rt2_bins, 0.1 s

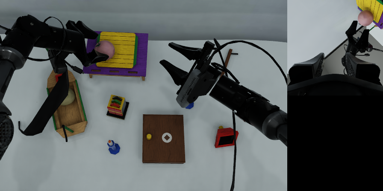R 472 -29 265, 56 83 -5, -58 35 -74, 41. L 554 173 154, 31 -62 -72, -88 -47 2, 78. Camera 163 18 791, 36 2 -93, 6 -100 0

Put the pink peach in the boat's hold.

0 128 128 128 128 128 128 148 128 128 127 127 128 127 54
